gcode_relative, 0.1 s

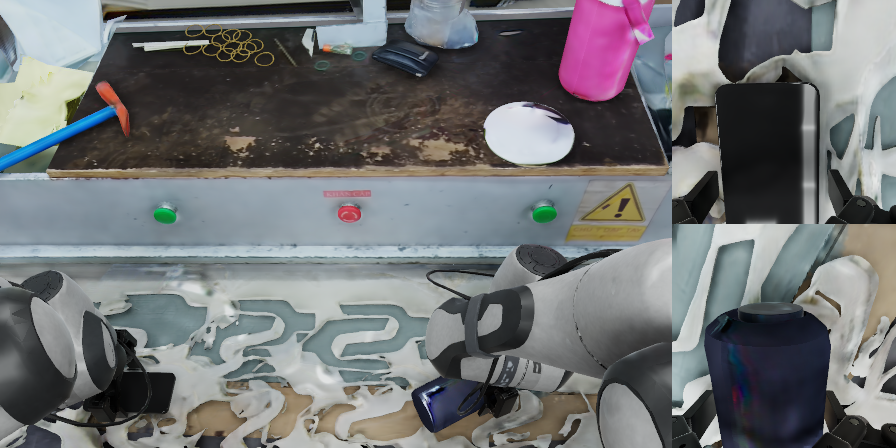R 410 -126 37, -9 18 -98, -88 -47 0, 88. L 401 472 16, 0 0 -100, 100 0 0, 88. Camera -5 -3 1031, 61 10 -79, 6 -100 -8

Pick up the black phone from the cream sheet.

T2 G91 G1 X-1.8 Y-1.1 Z0.3
